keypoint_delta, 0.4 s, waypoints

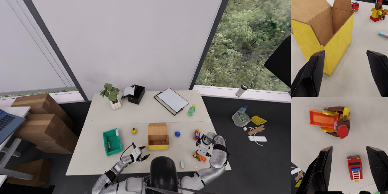R 384 903 297, -1 100 -1, -85 -1 53, 44. L -1 904 271, 82 34 46, 50 -2 -87, 55. Camera 1039, -1 76 65, 100 1 0

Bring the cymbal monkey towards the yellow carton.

R506505497503497488498501496 L500500500502500496498500504
